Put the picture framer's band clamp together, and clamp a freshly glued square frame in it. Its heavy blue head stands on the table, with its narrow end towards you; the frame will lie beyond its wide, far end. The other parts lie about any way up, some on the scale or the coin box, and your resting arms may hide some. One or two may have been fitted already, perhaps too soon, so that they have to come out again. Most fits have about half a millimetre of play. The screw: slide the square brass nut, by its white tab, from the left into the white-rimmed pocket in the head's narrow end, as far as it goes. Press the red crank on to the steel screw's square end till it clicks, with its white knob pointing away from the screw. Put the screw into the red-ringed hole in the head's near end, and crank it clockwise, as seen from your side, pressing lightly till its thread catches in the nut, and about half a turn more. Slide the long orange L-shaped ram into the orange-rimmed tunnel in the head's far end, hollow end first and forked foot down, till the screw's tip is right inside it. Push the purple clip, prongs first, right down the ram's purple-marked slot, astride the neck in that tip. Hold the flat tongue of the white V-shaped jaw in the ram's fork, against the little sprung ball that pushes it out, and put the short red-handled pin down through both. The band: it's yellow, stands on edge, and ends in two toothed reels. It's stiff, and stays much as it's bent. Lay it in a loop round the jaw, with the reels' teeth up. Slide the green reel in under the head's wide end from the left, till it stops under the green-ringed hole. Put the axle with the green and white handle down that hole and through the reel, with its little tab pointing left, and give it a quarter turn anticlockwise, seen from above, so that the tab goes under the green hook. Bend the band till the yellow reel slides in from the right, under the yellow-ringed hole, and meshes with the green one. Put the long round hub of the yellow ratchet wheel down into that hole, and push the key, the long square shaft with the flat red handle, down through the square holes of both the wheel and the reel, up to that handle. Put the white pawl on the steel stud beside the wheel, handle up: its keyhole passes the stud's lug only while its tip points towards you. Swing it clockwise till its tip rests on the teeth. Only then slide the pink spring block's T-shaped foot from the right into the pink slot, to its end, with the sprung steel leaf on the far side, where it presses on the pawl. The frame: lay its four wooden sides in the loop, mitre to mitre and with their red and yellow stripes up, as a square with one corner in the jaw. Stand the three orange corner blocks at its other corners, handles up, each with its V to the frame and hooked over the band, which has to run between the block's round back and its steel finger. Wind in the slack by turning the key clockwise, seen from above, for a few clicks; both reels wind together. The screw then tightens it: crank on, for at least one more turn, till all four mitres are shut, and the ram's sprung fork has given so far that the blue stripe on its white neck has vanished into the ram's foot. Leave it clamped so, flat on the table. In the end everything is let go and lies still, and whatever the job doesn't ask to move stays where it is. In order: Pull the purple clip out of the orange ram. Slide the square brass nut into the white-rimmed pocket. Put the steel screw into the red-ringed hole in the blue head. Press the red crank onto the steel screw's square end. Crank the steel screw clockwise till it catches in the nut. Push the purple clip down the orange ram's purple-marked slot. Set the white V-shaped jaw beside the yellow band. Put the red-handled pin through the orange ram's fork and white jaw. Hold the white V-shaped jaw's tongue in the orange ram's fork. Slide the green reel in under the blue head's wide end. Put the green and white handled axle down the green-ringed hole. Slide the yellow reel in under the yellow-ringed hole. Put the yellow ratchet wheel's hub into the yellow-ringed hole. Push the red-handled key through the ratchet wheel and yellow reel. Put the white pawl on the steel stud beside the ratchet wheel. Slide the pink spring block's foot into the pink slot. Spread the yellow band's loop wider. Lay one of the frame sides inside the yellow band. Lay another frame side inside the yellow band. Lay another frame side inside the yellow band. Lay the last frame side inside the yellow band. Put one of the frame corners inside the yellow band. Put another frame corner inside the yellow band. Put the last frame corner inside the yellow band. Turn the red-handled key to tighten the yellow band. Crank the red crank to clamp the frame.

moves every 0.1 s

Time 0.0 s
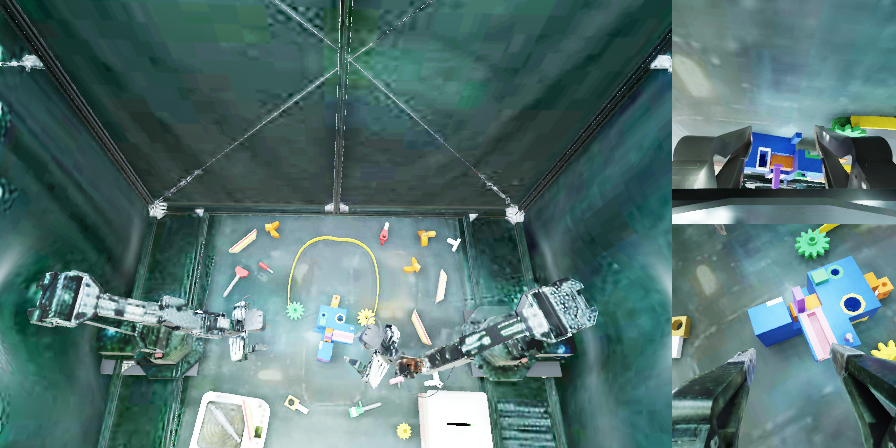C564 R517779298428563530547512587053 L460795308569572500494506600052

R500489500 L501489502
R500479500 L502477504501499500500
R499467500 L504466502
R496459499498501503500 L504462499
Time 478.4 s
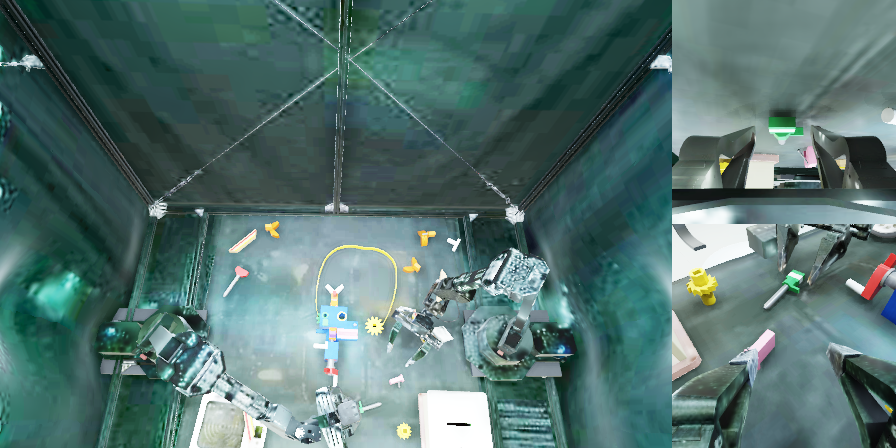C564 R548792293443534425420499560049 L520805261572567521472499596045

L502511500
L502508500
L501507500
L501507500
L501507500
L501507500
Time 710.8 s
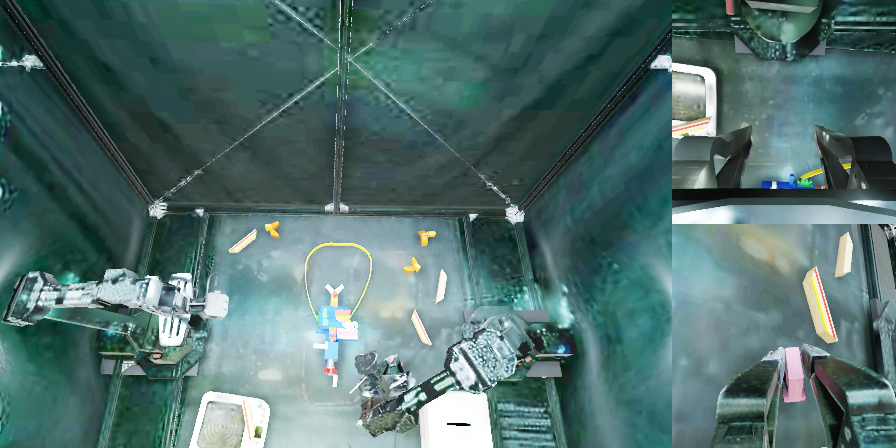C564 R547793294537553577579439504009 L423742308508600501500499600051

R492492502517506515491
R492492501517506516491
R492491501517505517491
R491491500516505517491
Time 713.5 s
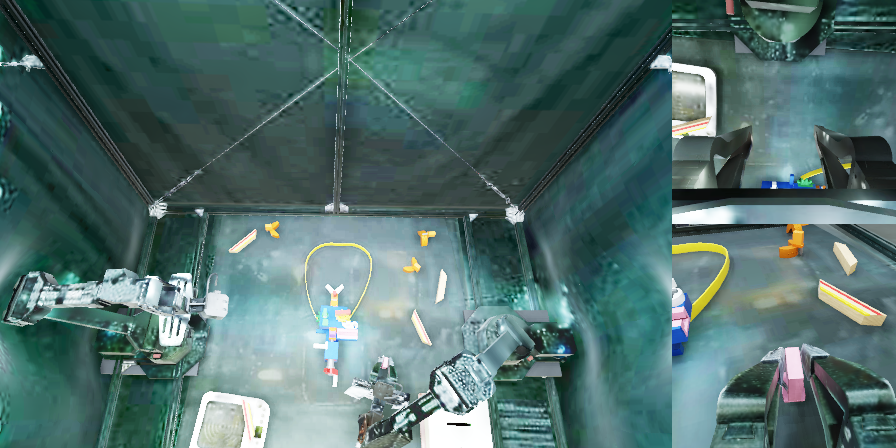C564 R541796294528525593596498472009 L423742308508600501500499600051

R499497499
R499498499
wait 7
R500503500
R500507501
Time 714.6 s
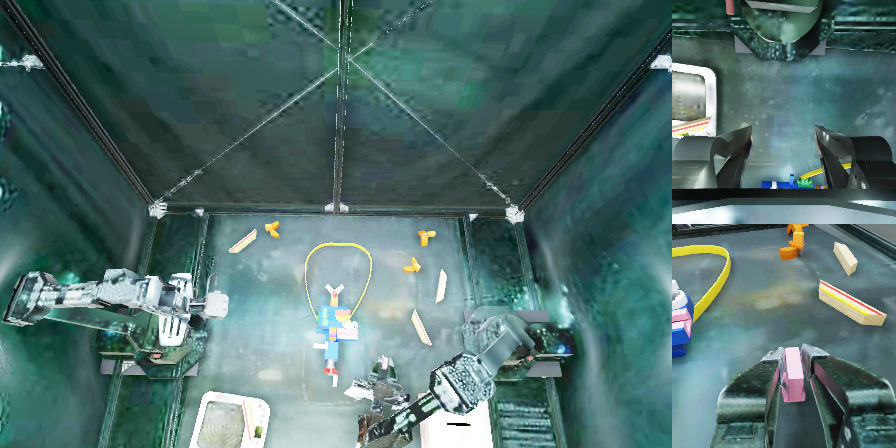C564 R541795293528525593596499472009 L423742308508600501500499600051

R500509501
R501511501
R501512500
R501513500
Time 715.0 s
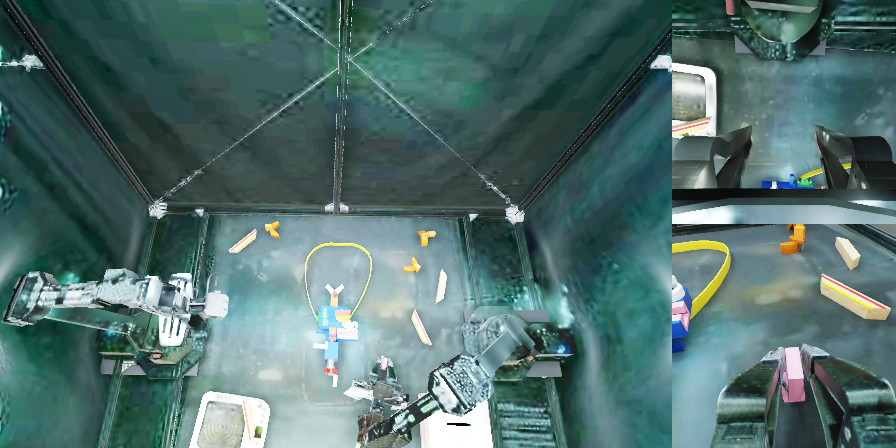C564 R541798293527525593596499472009 L423742308508600501500499600051

R501511500
R501508501
R501506501
R501505501
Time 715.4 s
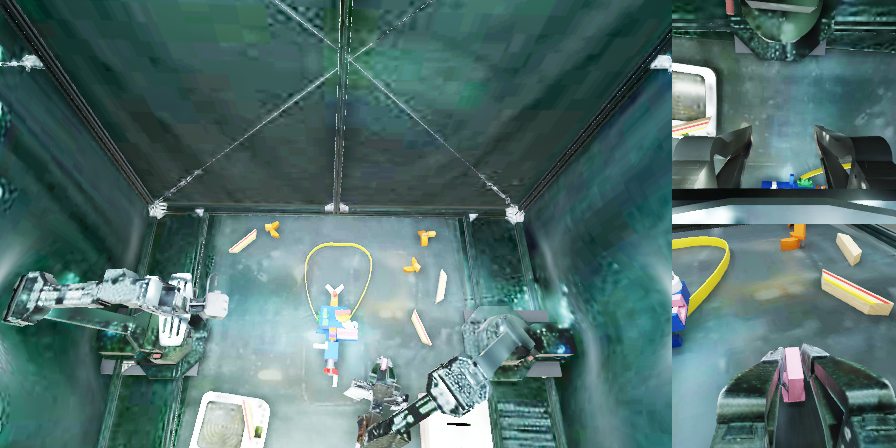C564 R541799293527525593596499472009 L423742308508600501500499600051

R501504501
R501504501
R501504500
R501503501
R501502501
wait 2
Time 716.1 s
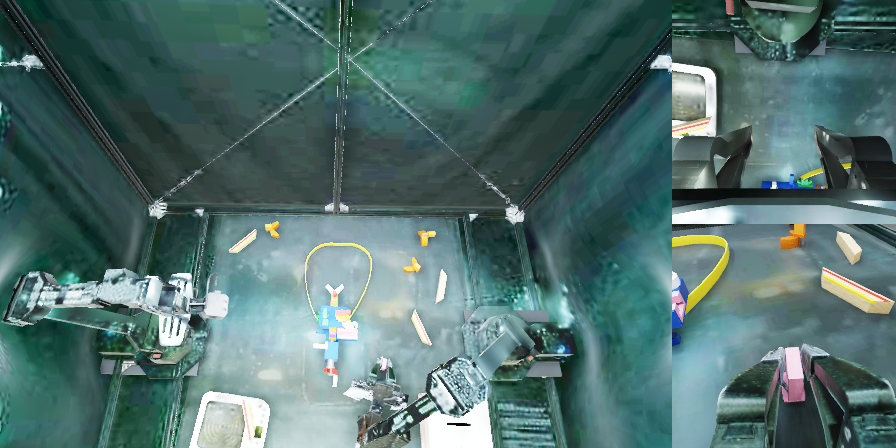C564 R541800293527525593596499472009 L423742308508600501500499600051

R501501501500500499517
R501501501500500499517
R501501501500500499513
hold
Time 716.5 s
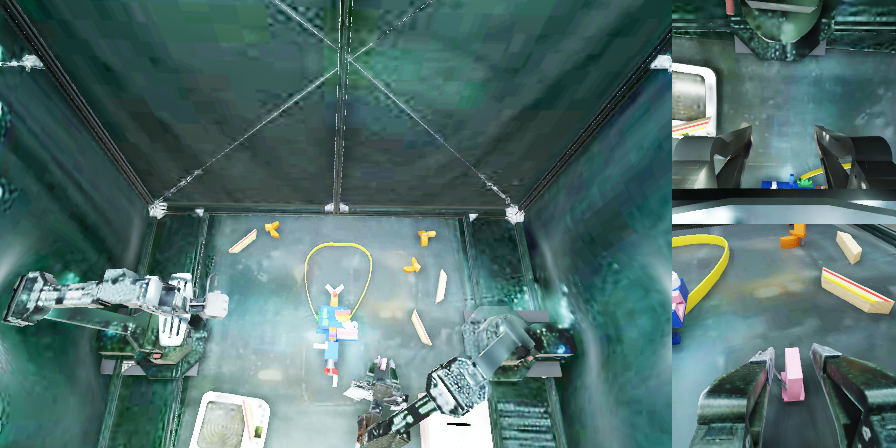C564 R541800293527526593596499472025 L423742308508600501500499600051

hold
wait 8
R498489495
R497479491
R496474489497500498500
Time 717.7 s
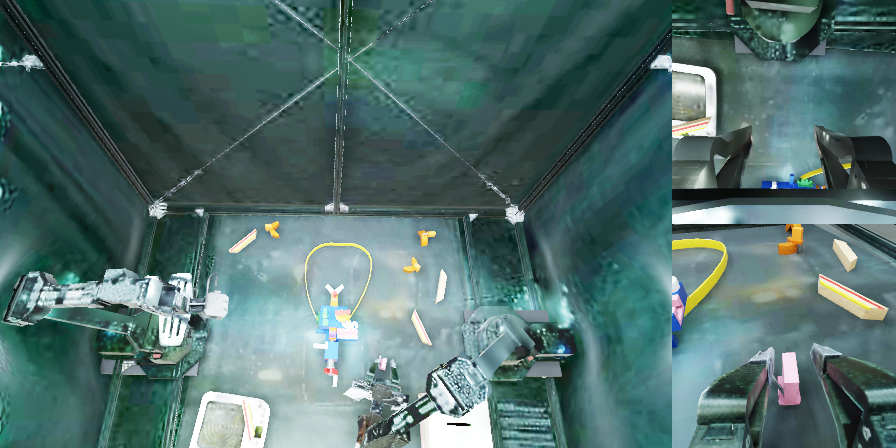C564 R541798293529524593596495472025 L423742308508600501500499600051

R495471488493499495500
R496474492490498491500
R497477495488497489500
R498481498486496487505
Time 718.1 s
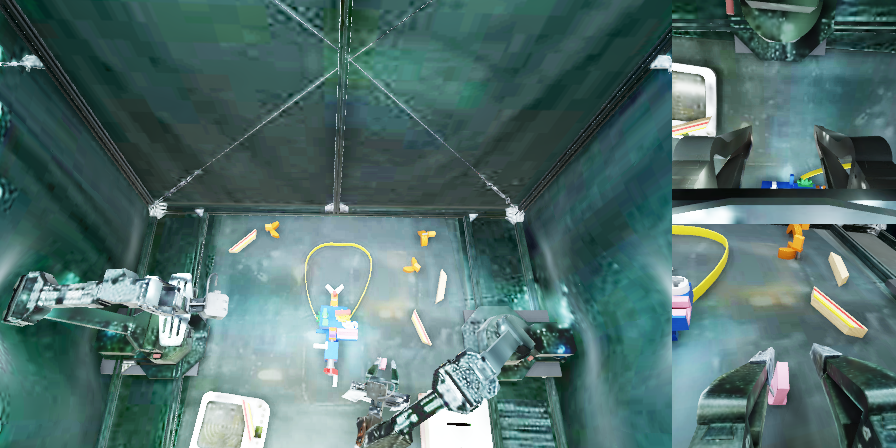C564 R541792291530528591595481475025 L423742308508600501500499600051

R498483500486497487505
R500486502486496487500
R500487504486496487500
R500488503486496487500
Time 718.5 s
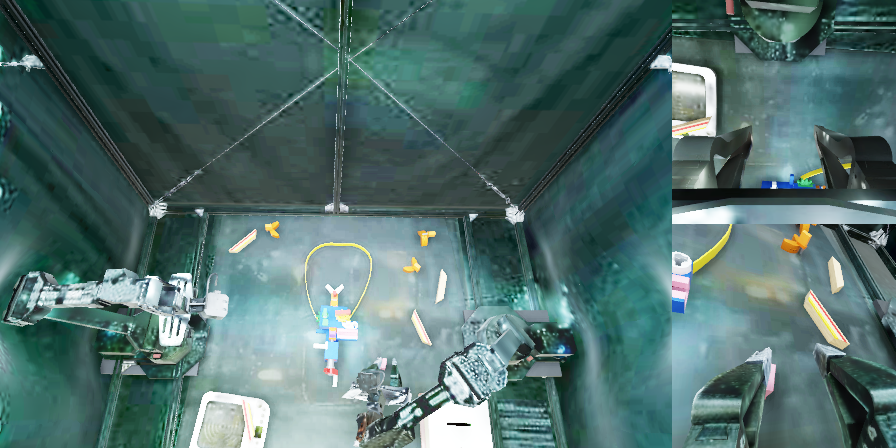C564 R541788291531538587589456488029 L423742308508600501500499600051

R500489503486496487500
R501491503486495487500
R501492503485494488500
R500492503485494489500
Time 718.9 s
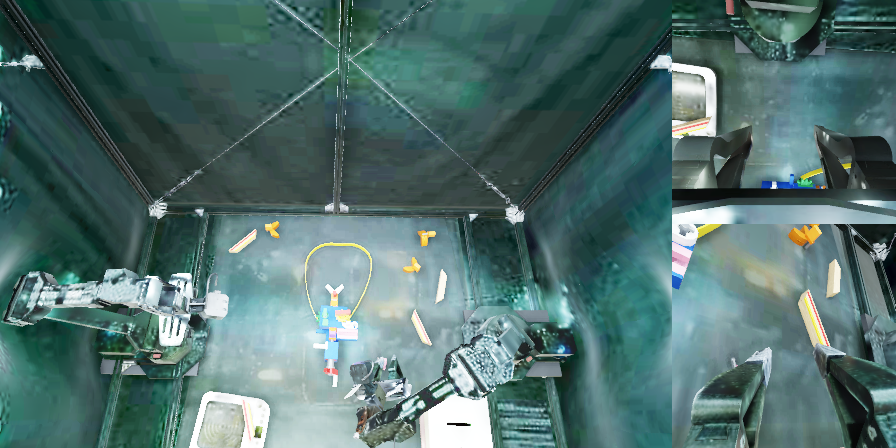C564 R542787292533546582578438504029 L423742308508600501500499600051

R500492503485494489500
R500493503486493489500
R501493503485493489500
R501494502485492489505
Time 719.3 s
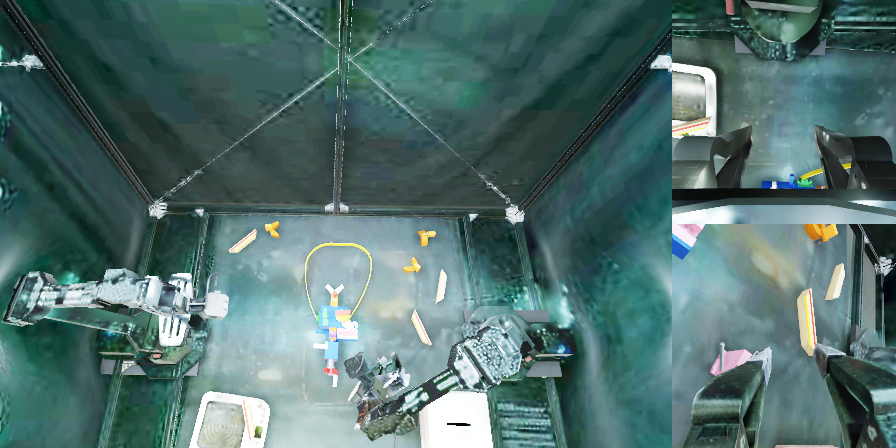C564 R543786293534554577565427523030 L423742308508600501500499600051

R500494502485492490505
R500495502485492490500
R500495502485492491500
R500495502485491491500
